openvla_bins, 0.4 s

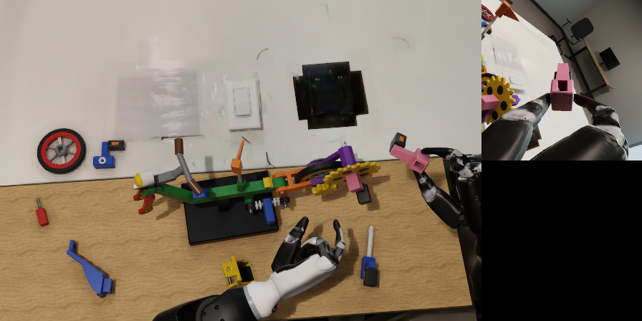R 253 0 848, -75 -55 37, 30 -78 -55, 21, tips 15 89 169, 14 129 188, 6 91 124, -8 97 116, -31 110 118. L 127 101 961, 23 -85 47, 94 7 -34, 40, tips -12 92 164, -12 153 170, -3 110 116, 11 112 111, 35 114 109. Camera 1118, 0 -35 -94

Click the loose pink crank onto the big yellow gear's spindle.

128 128 128 128 129 128 0 128 128 128 128 128 128 128 128 128 128 128 128 128 128 128 161 129 135 144 90 126 127 128 128 128 128 128 128 128 128 128 128 128 128 128 128 128
